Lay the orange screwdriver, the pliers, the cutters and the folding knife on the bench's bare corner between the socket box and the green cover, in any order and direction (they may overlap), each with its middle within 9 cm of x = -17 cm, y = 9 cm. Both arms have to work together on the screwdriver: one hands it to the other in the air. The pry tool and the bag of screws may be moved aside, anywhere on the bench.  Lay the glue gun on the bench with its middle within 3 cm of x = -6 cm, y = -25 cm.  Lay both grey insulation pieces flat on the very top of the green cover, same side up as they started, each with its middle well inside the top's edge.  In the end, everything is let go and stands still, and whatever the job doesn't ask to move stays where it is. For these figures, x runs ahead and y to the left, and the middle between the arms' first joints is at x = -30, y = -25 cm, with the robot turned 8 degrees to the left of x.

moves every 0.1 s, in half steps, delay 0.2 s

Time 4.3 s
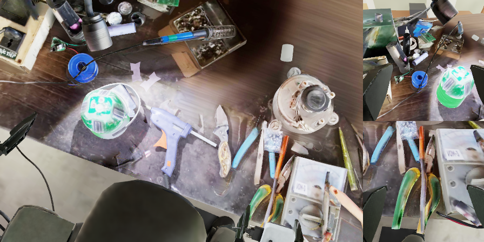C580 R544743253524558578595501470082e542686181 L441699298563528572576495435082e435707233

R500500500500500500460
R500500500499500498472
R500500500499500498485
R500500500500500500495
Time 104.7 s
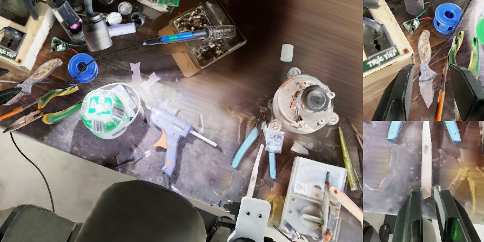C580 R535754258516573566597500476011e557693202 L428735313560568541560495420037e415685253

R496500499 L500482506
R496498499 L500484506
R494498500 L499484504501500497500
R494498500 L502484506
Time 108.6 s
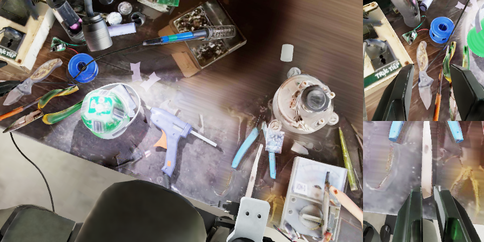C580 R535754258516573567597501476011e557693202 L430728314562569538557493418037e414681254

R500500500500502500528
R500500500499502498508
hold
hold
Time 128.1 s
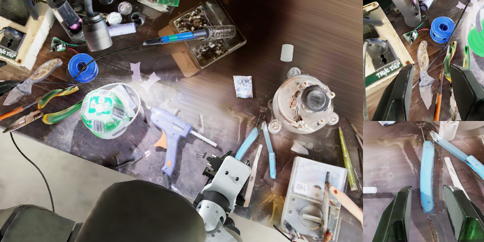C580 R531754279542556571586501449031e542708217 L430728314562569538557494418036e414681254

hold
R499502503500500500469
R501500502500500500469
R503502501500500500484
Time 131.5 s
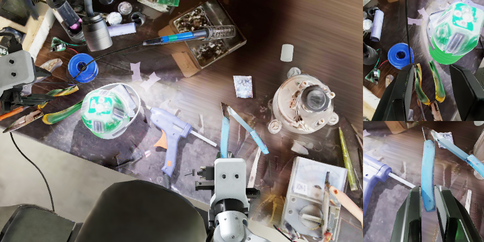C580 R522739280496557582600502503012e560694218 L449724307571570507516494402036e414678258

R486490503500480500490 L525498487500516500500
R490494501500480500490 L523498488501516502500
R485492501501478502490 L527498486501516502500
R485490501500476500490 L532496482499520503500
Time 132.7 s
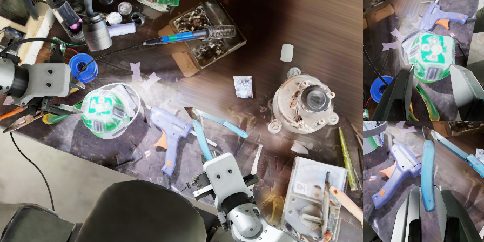C580 R514736279463558573590503543012e565687222 L463722300569571488489494401036e416676263

R491488503502478499490 L528500482501516504500
R493490505502480499490 L528498482501514502500
R493490505502480499490 L528500482501514504500
R493490505504480499490 L529498481501516504500
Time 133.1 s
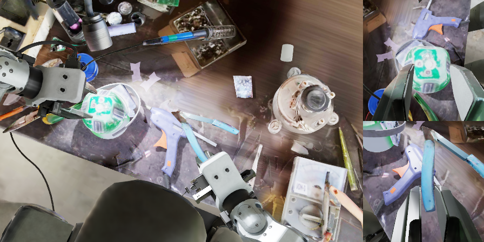C580 R511734278453557567583504556012e566685223 L468721297567572483480495402036e416676265

R493490505504480499490 L529498481501516504500e509512514
R498492507504486499490 L520502484499512504500e507512508
R498490507502488499490 L519502483499510504500
R496488508504486499490 L522500484499512504500
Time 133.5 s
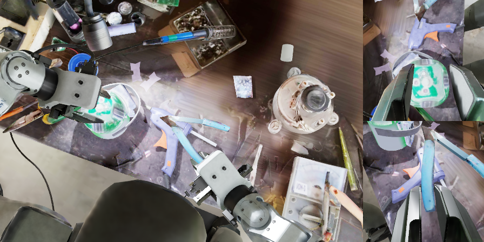C580 R509733278444557561575504566012e567683225 L473721295565573478472496404036e417677267

R494486508504484499490 L529498479501514502500
R496490506504482499490 L529500479501514502500
R496490508502486499490 L524502479501512504500
R496488508502486499490 L525500481501512504500
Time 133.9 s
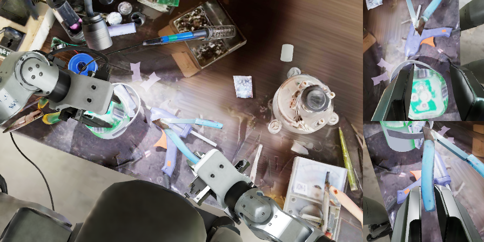C580 R507732277438556554568504573012e567682226 L477720293562574474465496406036e419678269

R494486508504486499490 L525502481501510504500
R494486508502486499490 L528502482501510504500
R494488508504488499490 L523502481501510504500
R494488508502488499490e498502505 L522500484501510504500
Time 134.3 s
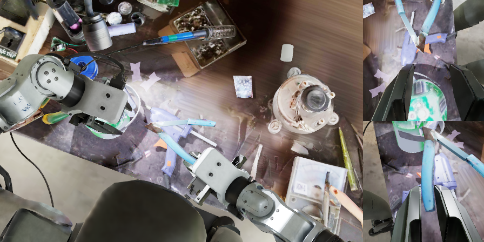C580 R506731277433557548561504579012e567681228 L482720290559575471460496409036e421679272

R494488508503490501490 L520502484501508502500
R499486515504492501490 L517502488501506502500
R497482516506494500490 L512502487501506502500
R495480517506494500490 L513500489503506501500
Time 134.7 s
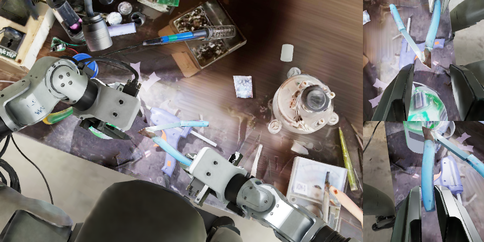C580 R504730276429557542554506584012e567681229 L485720287557576469456496410036e422681274

R495480515504494501490 L516498490503506501500
R492478513504494501490 L514498491504504501500
R494480513 L512500492
R492480513503496501490 L512500492503504501500
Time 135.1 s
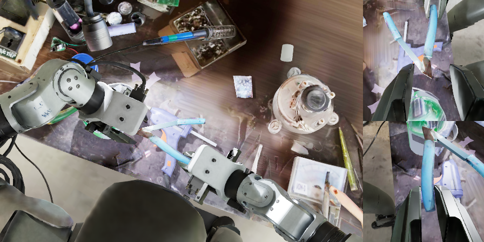C580 R503729277428557539550504586012e567681230 L487719286555577468454497411036e424681275

R492478513 L512500492
R492478513503496503490 L512500492503506501500
R494480513 L510500492
R494478513503496503490 L513500493
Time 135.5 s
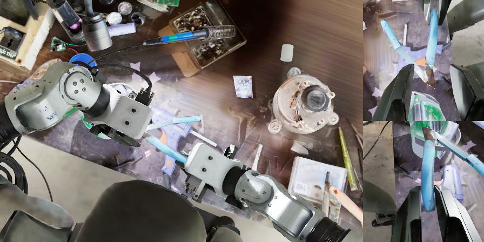C580 R502728277427557537548504588012e567681231 L489719285555577468453497412036e425682276

R494478513 L510500492503504501500
R492478513503496503490 L513498493503504501500
R492480513503496503490 L513498493503506501500
R492478513503496503490 L512500492
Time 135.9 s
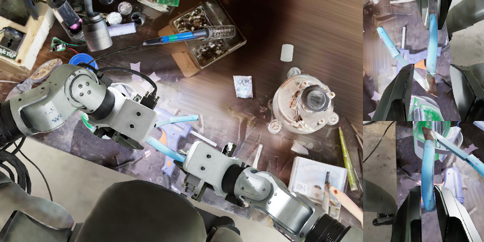C580 R501727277426557535545504589012e567680232 L490719284554578467451497413036e426683277

R496482514 L508500493
R499484515 L505500496
R498486513 L504500499
R501486515
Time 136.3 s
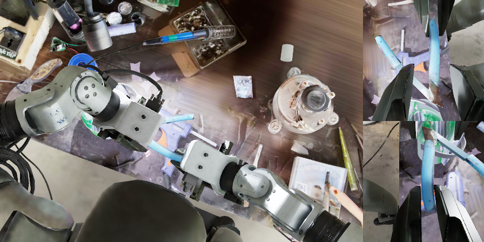C580 R500725277424557533543505590012e566680233 L492719283553578466450497414036e427683278

R501486515 L504498499
R501486515 L504498499
R501486515 L504498499
R501486515 L504498499
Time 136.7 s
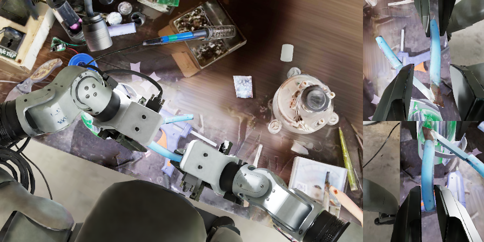C580 R500725277424557532542505591012e566680233 L492719283553578466450497414036e427683278

R501486515 L504498499
R501486515
R501486515
R502490512
R502494506
R501498504
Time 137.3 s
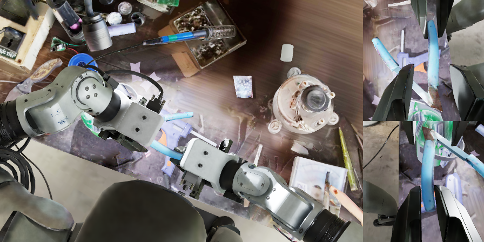C580 R500724278424556533543504590012e566680234 L492719283553578466449497414036e427683278

R501498504
R501498504
R501498504
R501498504
R501496504
R501496502
R501498502
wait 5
L501506497500500500492
L503512497502498499492
L502514495500498500495
L501514496
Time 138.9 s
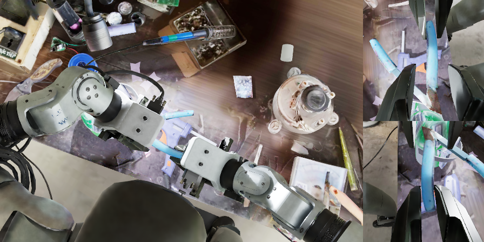C580 R500724278424556534543504590012e566679234 L493720283553578467449498414029e427684278

L501512496500498500500
L501510497
L501510497
L501510497
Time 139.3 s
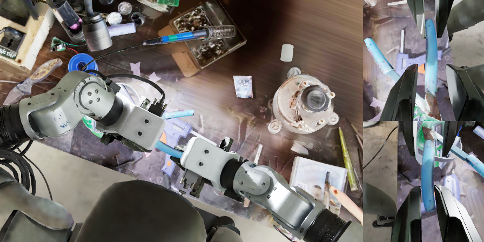C580 R500724278424556534543504590012e566679234 L493722282553578468450498413028e427685278

L501512497498498501500
L501512497
L499512498
L497514499
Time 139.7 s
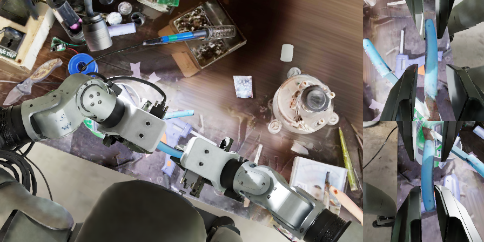C580 R500724278424556534543504590012e566679234 L494723282554578468451498413028e427686277

L497514499
L500514500
L500512500
L500510500
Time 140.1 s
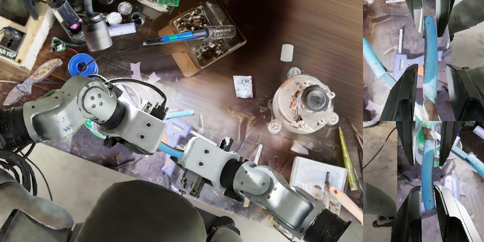C580 R500724278424556534543504590012e566679234 L493725281554578468451498413028e428686277

L498506501
L497506499
L497506499
L496506499
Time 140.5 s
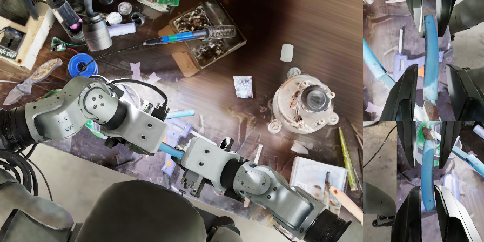C580 R500724278424556534543504590012e566679234 L494726281554578468451499413028e428687277

L496504499
L496504499
L496504499
L496504499
L496504499
L496504499
L496504499
L496504501
L496504501
L496504501
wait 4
L498502501501498502472
L498502501501498502472
L499500498501500502486
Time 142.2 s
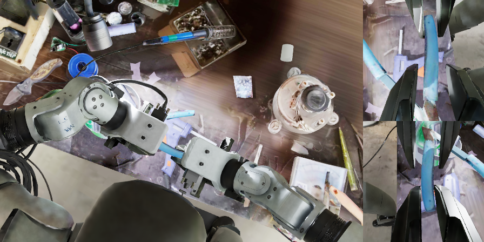C580 R500724278424556533543504590012e566679234 L494726281554578468451499413014e428687277

L497500497501500502488
L497500497499500503488
L499500496498502501488
hold
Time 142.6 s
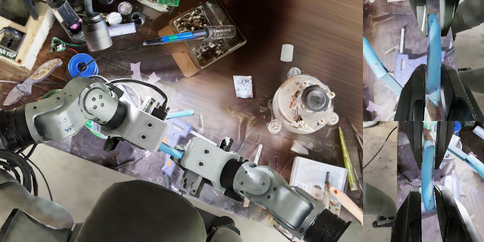C580 R500724278424555534543504590012e566679234 L494726282554578470452499412013e428687277

hold
L499500496
L499500496
L499500496
L499500496
L499500496
L499500496
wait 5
R501500502500500500540
R501500502500500500540
R500502500499500498533 L505496502
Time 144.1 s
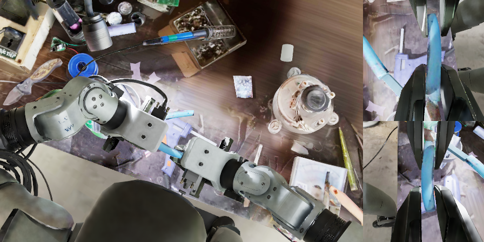C580 R500723278424555534543504590021e566679234 L493727281552579467451496413013e428687277

R501506497497500499512 L506494506505498496490
R502508495 L506496506505498496490
R501508496 L506494504
R501508496 L506494504
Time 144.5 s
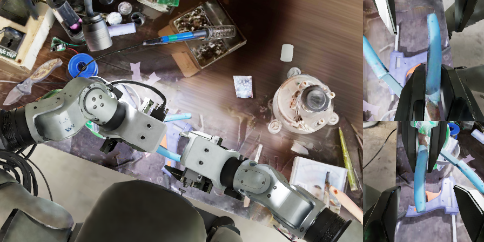C580 R500723279424555534543503590053e566679234 L493727281552579467452496413013e428687277

R502508495 L506494504
R508506493 L497490510501492496490
R515504488 L486484515500482494490
R518502485 L483478519497476492490
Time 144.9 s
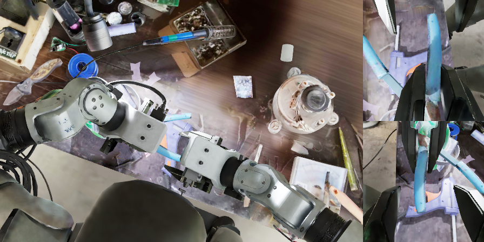C580 R500723279424555534543503590053e567679233 L492727281552579468453496412013e427687276

R514502485 L491476516501482491490
R512502487 L491476518502486493490
R513504489 L485480518502488493490
R516504490498502501500 L481480519502488493490
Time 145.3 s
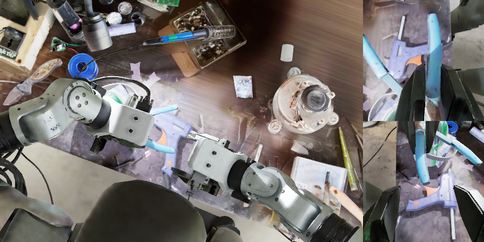C580 R503722278424555535543503590053e568677231 L488726283556578472463494407013e423684273

R516506490 L480482522502488493490
R518506490 L481480526502488493490
R518506490 L481480524502488493490
R516506492 L485480522502490495490
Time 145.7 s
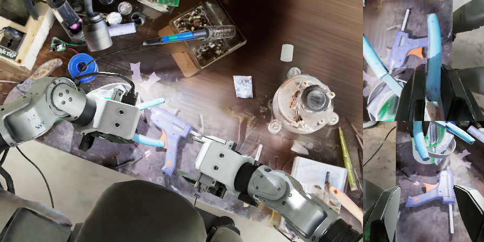C580 R505721277424554535544503590053e568676229 L483724285559577475470492405013e420681270

R515512499497502497500 L484482521502494495490
R513518502496504495500 L480484522502496495490
R515522505495504493500 L475486519
R514524504495504493500 L476484521505498496490
